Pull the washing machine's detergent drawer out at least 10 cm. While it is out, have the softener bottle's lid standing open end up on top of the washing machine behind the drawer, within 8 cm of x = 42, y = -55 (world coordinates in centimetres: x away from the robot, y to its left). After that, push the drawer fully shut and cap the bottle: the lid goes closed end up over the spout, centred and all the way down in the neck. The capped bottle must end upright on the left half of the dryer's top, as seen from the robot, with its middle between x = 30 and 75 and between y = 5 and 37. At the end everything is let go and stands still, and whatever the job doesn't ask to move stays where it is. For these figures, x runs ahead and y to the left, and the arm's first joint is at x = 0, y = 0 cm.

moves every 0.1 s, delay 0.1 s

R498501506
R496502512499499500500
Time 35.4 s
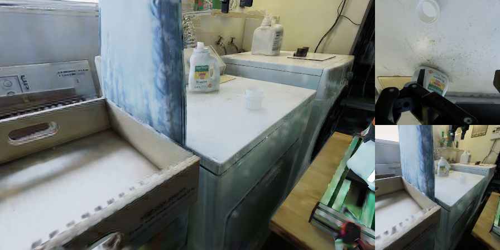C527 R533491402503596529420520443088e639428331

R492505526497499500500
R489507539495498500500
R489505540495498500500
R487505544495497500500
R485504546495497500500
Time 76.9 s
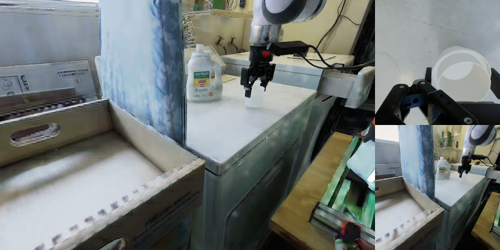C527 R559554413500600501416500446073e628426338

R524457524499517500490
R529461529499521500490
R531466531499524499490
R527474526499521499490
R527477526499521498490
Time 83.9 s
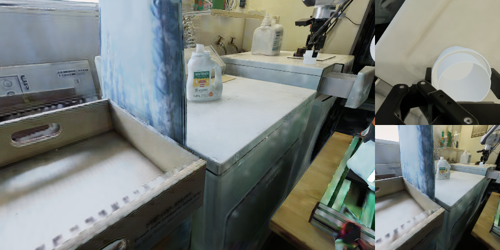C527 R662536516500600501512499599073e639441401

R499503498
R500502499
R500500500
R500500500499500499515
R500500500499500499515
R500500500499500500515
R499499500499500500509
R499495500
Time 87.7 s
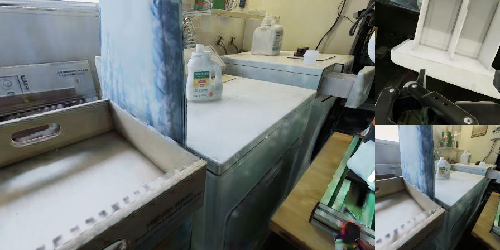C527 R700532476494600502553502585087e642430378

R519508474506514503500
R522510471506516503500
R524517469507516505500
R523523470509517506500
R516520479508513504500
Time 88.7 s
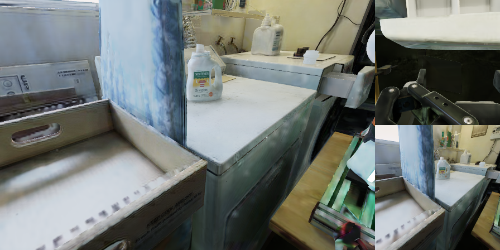C527 R712545461482597518577502564087e645429374

R486525523518507509500
R480515530519507509500
R476508534520508509500
R484505525515506505500
R482504527515507506500
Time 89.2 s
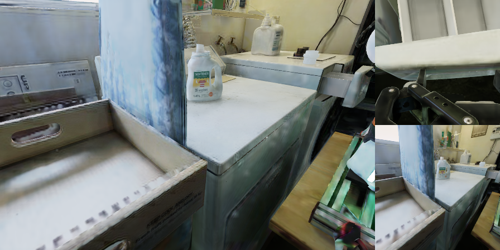C527 R704551469471587540582502557088e647430378

R478504532516507507500
R482504527513506505500
R481504528513506506500
R479504530514507506500
R479504531515507507500
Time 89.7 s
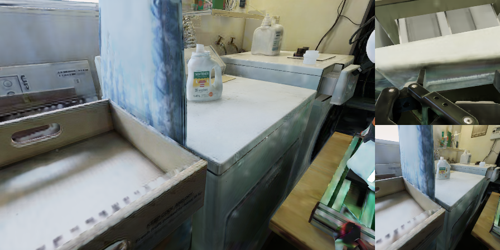C527 R696551479466576555585501552088e647431379

R479505529514506507500
R482505524511504505500
R485505521509503504500
R487505518508502503500
R488505517508502503500
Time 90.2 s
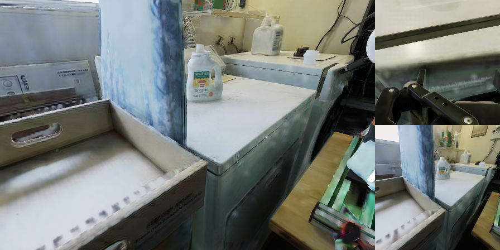C527 R688551488463564567588501548088e647432382

R492505513506502503500
R493506512505501502500
R493506512505501502500
R492506513505501502500
R494506511504501502500
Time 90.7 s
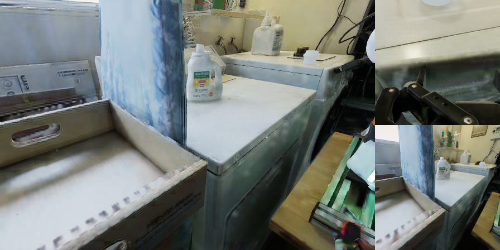C527 R685550491461559571588500548088e648433383

R492506513504501502500
R490506515504502502500
R489506516504502503500
R488506517504502503500
R487506518504501503500
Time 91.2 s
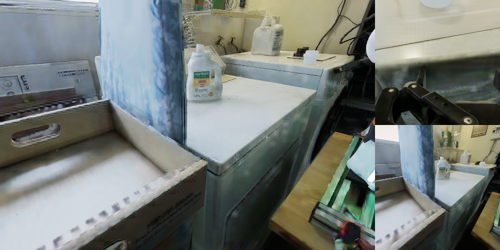C527 R685550491461556573588499548088e648433383

R487506518503501503500
R487506518502501502500
R487506518502501502500
R487506518
R487506518
R487506518
R487506518
R487506518
R489504515
R491501512
R493493506503501503500
R494485499505501504500
R492473494510501506500
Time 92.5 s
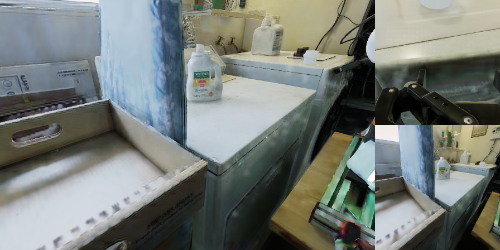C527 R685550491460555574588499548088e648433383

R489462488514501508500
R484458490518502509500
R480460491520503509500
R478471504519503508500
R477481515517503508500
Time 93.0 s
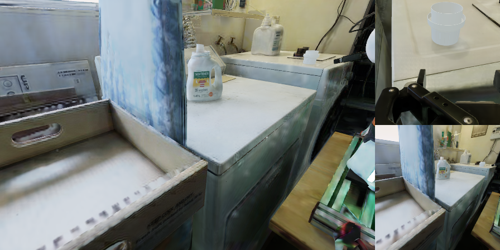C527 R679536492453535581587501550088e647431379

R479494527513503505500
R481505535509503504500
R487512530505503502500
R490516531503503501500
R494517532501503500500
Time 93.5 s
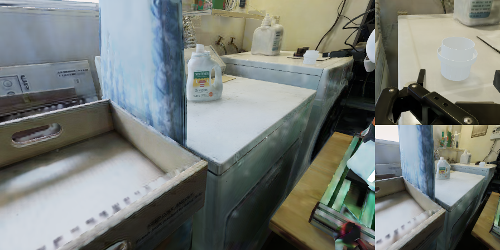C527 R669531501451518585587501549088e647432382

R495516531500503499500
R495516530499503499500
R497516527499504498500
R498515525498504498500
R502515517498504498500
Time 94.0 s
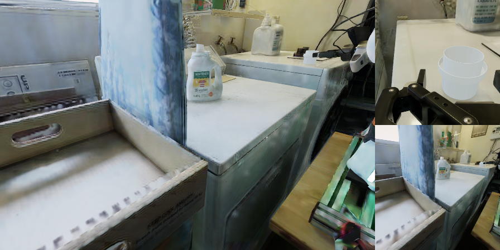C527 R663531510450515585587501550088e647434387

R503515515498504498500
R504515514498504498500
R504515513497505498500
R504515511497504498500
R504515510497504498500
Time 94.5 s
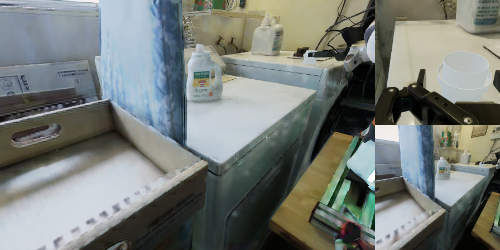C527 R661532515450515585586500550088e647436390

R504514510497504499500
R505514511497505499500
R505515510497505499500
R504515509497504499500
R505515507497504499500
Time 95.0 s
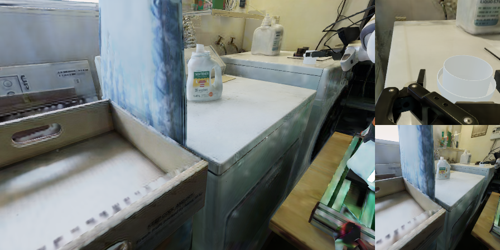C527 R659531518450515586587500550088e647436391

R507515505497504499500
R508514504497505499500
R508514503497505499500
R508514503497504499500
R508514502497504499500
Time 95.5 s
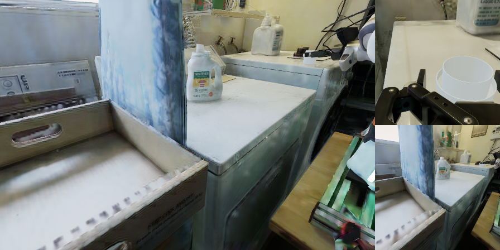C527 R659532519451515586587500550088e647437392

R506512502498503499500
R505508502
R503504501
R503501500
R502499499
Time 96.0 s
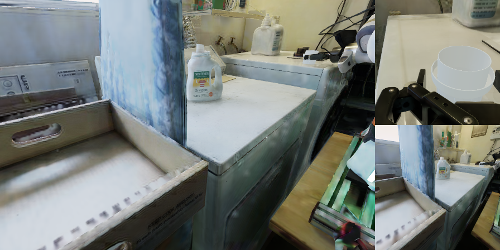C527 R660536520453518587588501547088e647437393

R502498499
R501498499
hold
R499499499
R498499499
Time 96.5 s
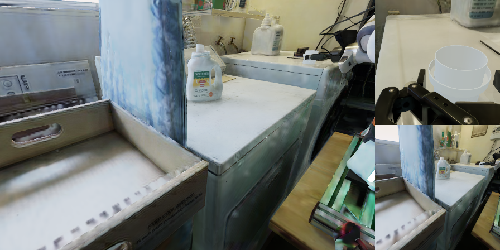C527 R661535520454518587588500547088e648437393

R498499499
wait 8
R500499499500500500460
R500499499500500500460
R500499499500500500460
R500499499500500500460
R500499499500500500460
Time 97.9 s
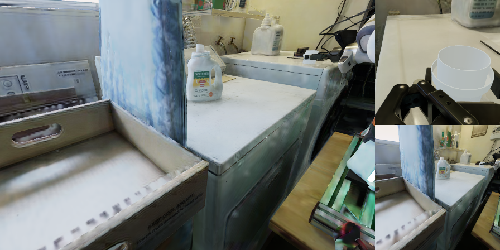C527 R661535520454518587588500547072e648437393

R500499499500500500460
R500499499500500500460
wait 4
R500496498
R500492499
R499482498500498497490
R498473498501496494490
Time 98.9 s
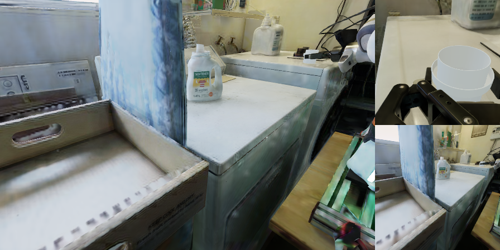C527 R661534520454517587588499547072e647437392

R492466494501492489490
R487462492501490485490
R479466487502488481490
R471472484503486479490
R464479481503485477490
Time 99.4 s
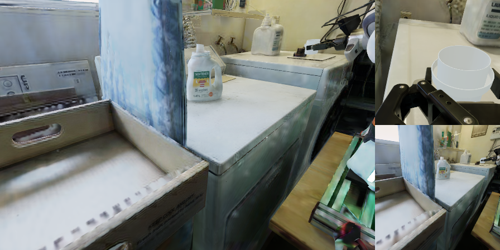C527 R657521518447520582581484556072e644433385

R461484479504484477490
R460486479505484477490
R461486479506484477490
R461487479507484477490
R461488479507483478490
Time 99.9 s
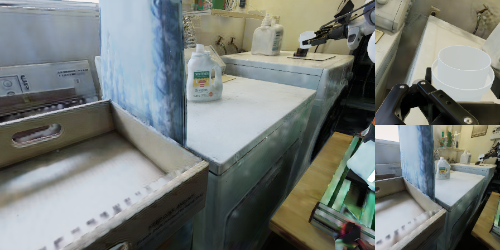C527 R643513510438529572561460569072e638428375

R462488479508483478490
R463489479509483479490
R463489480510483479490
R463489480510483480490
R463489480512482481490
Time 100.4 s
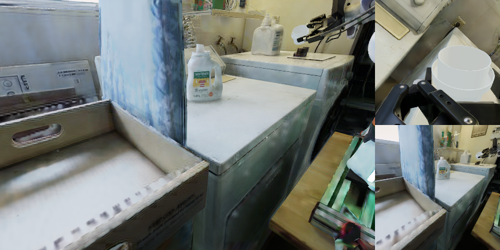C527 R629508502431537562532439573072e633426366

R463489480513482482490
R463489480514481484490
R463489480515480485490
R463489480515480486490
R463488480515480487490
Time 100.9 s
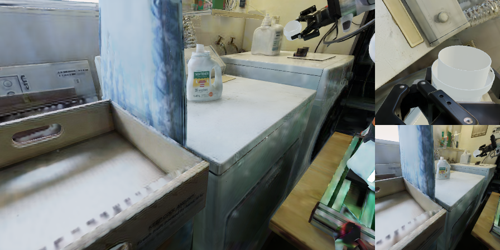C527 R615503495425541552503423564072e630425359

R462488480516480487490
R462487479516479487490
R462487479516479486490
R462487479516479486490
R463487480516479487490
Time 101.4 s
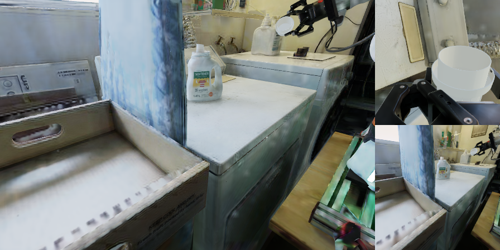C527 R602499487420543541476414545072e628425353

R463487480516479487490
R463489480517480489490
R463491481518480490490
R463494481519480493490
R463497480519480494490
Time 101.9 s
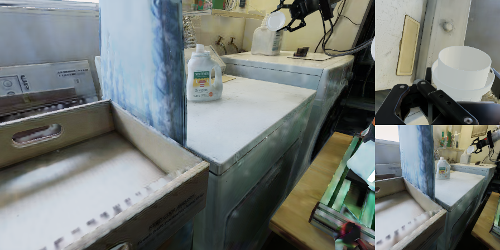C527 R587495480417546530457411517072e626425348

R464498481520480496490
R463498482521480498490
R462497483521480499490
R461496484521480501490
R461495484521481501490
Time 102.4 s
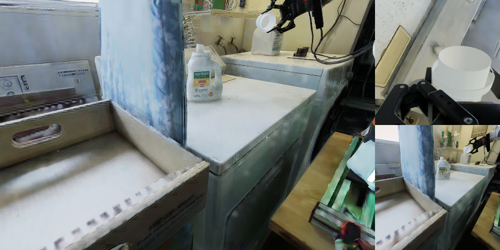C527 R574495471412544519453413484072e626425346

R460495485522481501490
R460495485522481501490
R460495485521480501490
R460496486521481502490
R460496487521481503490
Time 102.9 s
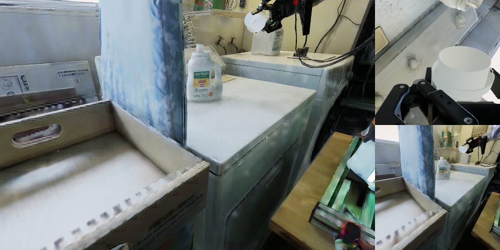C527 R561495462409541507461422451072e626425346

R459496489521482505490
R459497489521482507490
R458497490521483509490
R458498490521483511490
R458498490521483512490
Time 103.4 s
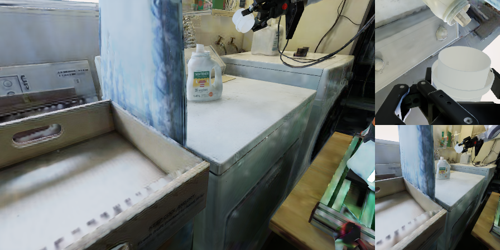C527 R547494454406535496479436426072e626425347

R458498490521484513490
R457497490521484513490
R457497491521484514490
R456496491521484513490
R455495493521484514490
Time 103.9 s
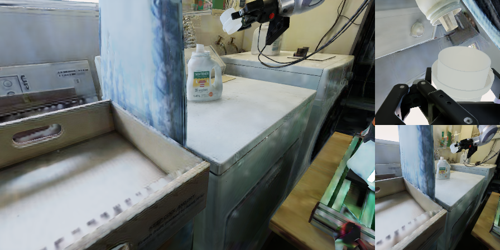C527 R534495446404524484504456410072e625425353

R455496493521484514490
R454496493521484514490
R455499494519485513490
R458501497516488512490
R463502499512490511490
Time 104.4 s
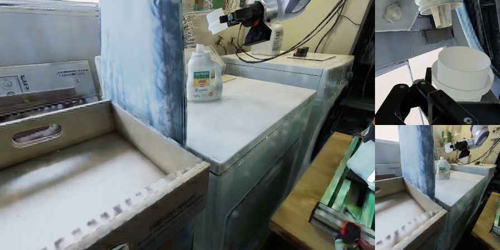C527 R520495438406516470527482405072e623425361

R472501503508493508490
R476502505506495507490
R479501506505496507490
R480501506505496506490
R481501505504497506490
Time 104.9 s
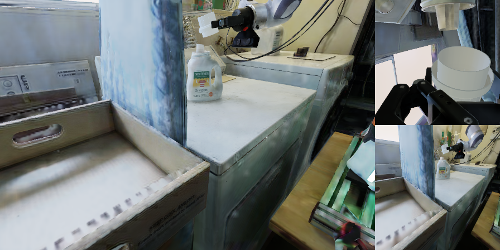C527 R513497435408512464535493407072e621426367

R482501506503497505490
R483501506503498505490
R484502506502498505490
R484503506502498505490
R486501507502499504490
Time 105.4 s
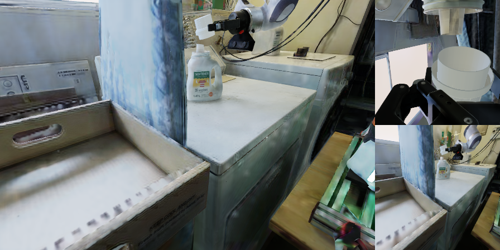C527 R510499434408511462538497408072e620427370

R488499508501499504490
R489498509501499503490
R490497509
R490497508
R491497508
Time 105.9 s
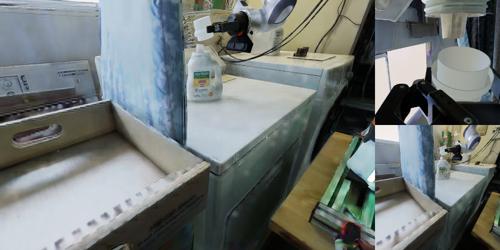C527 R509499434408510461539499408072e619428372

R492498507
R494499505
R497500503
hold
hold
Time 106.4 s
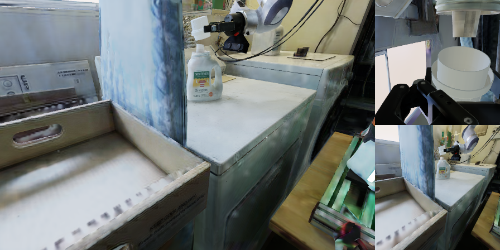C527 R507499436408509461540500408072e618428374

R501498499
R501498499
R501499499
R501499498
R501499498
R501499498
R501499498
R502499498
R502499498
R502500499
R502500499
R502501499
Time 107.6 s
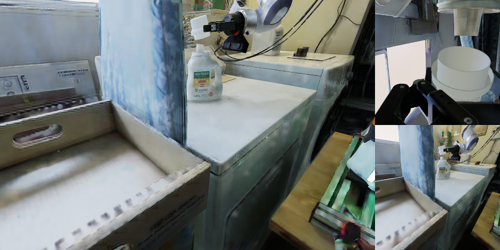C527 R507499436409508460540500408072e618428375

R501501499
hold
hold
hold
hold
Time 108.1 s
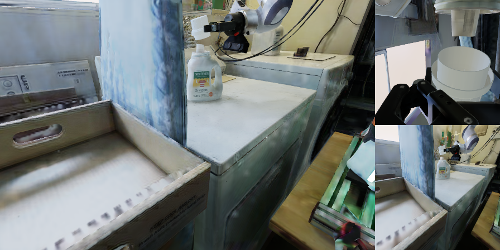C527 R507499436408508461540500408072e618428374

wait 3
R497503499
R495505497
R495512496
R494518497
R496523500
R498526502
R498526504
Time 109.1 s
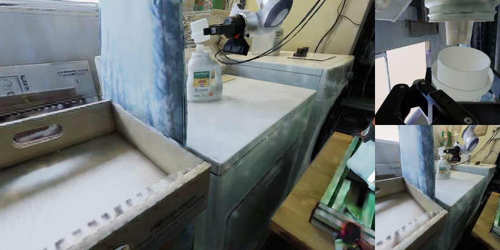C527 R507502434408509461539498408072e618428375

R498526505
R497522505
R497519505
R495515504
R492513503502500502490
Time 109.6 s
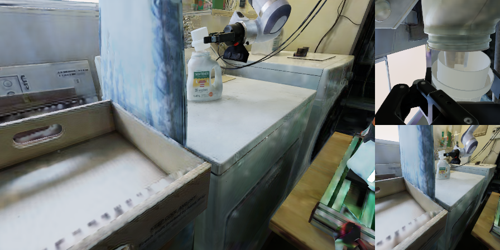C527 R507508434408509461539498408072e617430378

R491511502501500503490
R489511501501500504490
R491511501500500506490
R494510502499500509490
R497510501498499511490
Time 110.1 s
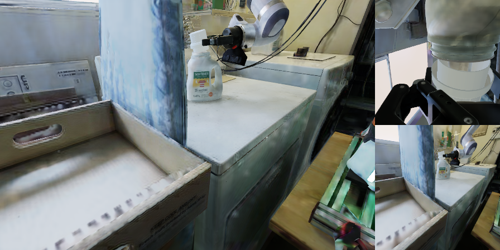C527 R506510434408506462538498408072e616431380

R499509501497499513490
R501510503497499514490
R503510505497499514490
R504511506497499513490
R504511506497499512490
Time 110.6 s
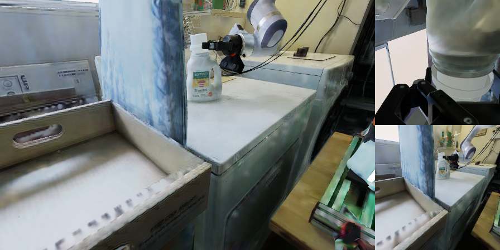C527 R506512434408493462538498408072e615433386

R502511506498499510490
R500511506500499508490
R499510506500499506490
R498509506501499505490
R499508505501499504490
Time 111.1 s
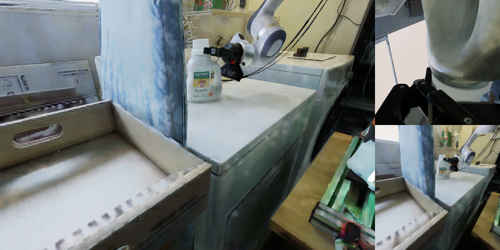C527 R507515434409485462539497408072e614437392

R499508505501499503490
R499507504501499503490
R500507503501499503490
R500507503501499503490
R500507503501499503490
R500507503501499503490
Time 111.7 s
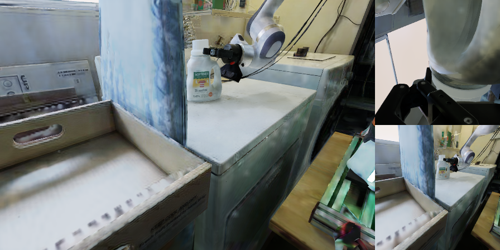C527 R507516434409484462539498408072e614437394

R500506503
R500506502
R500506502
R499506501
R500506500
